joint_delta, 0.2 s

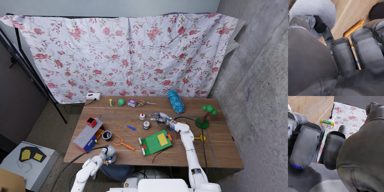R joints -41 -11 -7 -91 7 -22 44, 595 3 217, -20 98 -6, -82 -13 56, 47, tips -62 -140 231, -59 -196 231, -26 -143 131, -7 -150 124, 12 -154 121. L joints 101 41 -27 -131 61 -26 -30, 334 319 61, 5 24 -97, 97 -25 -1, 13, tips -50 153 224, -51 176 225, -20 146 129, -1 149 124, 18 153 119. Camera -65 66 1251, 66 -1 -75, 0 -100 0

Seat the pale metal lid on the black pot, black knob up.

R500500500500500500500502t500499500m500500500r500500500 L431555486528428498451487t500500500i500500500
